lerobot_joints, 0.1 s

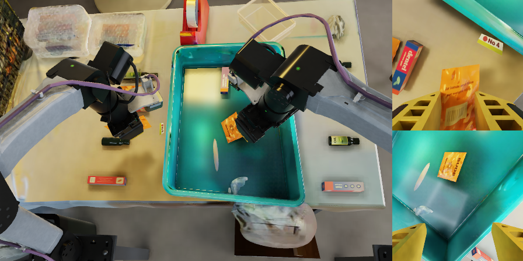R joints 51 120 115 -74 -1 10, 279 -50 153, 10 16 -98, 65 -76 -6, 68. L joints -23 99 74 -61 7 36, 293 252 98, 2 -14 -99, -86 -51 6, 30. Camera -1 0 846, 34 12 -93, 4 -99 -12
{"right_j1.pos": 50.9, "right_j2.pos": 120.5, "right_j3.pos": 115.1, "right_j4.pos": -73.9, "right_j5.pos": -1.3, "right_j6.pos": 10.5, "right_grip.pos": 73, "left_j1.pos": -22.9, "left_j2.pos": 99.0, "left_j3.pos": 74.2, "left_j4.pos": -60.6, "left_j5.pos": 7.2, "left_j6.pos": 35.5, "left_grip.pos": 33}

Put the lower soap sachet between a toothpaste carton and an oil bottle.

{"right_j1.pos": 52.2, "right_j2.pos": 130.9, "right_j3.pos": 126.0, "right_j4.pos": -78.2, "right_j5.pos": 1.4, "right_j6.pos": 21.7, "right_grip.pos": 73, "left_j1.pos": -18.5, "left_j2.pos": 89.9, "left_j3.pos": 64.9, "left_j4.pos": -57.1, "left_j5.pos": 12.8, "left_j6.pos": 52.8, "left_grip.pos": 30}
